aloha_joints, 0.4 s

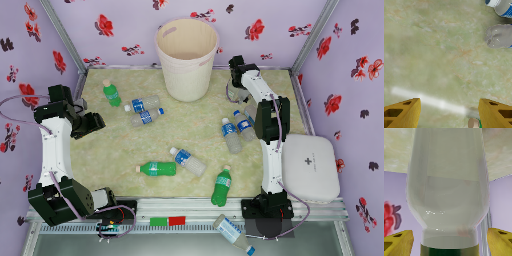R joints 12 133 117 -61 54 -107, 509 -341 129, 29 -77 -57, 93 36 -2, 66. L joints 18 72 72 -71 10 -8, 257 357 196, 35 -7 -94, 36 -91 20, 50. Camera -165 0 946, 49 -1 -87, -1 -100 1
[0.307, 1.261, 1.251, -1.237, 0.171, -0.132, 0.54, 0.203, 2.321, 2.046, -1.064, 0.940, -1.870, 0.70]

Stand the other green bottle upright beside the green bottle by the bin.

[0.104, 1.160, 1.041, -1.297, 0.251, -1.073, 0.52, 0.221, 2.275, 2.275, -1.351, 0.854, -1.693, 0.71]
